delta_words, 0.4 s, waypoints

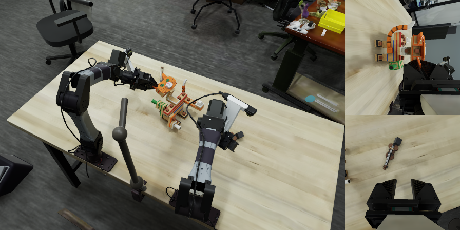R 215 899 594, 42 85 31, 71 -10 -70, 45. L -77 865 880, 95 30 -8, 27 -94 -21, 5. Camera 1064, 0 78 63, 100 0 0

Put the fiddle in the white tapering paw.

R left 41 down 103 away 90 tipaway 8 cw 22 tipright 17 open 1 L right 0 tipaway 0 close 5
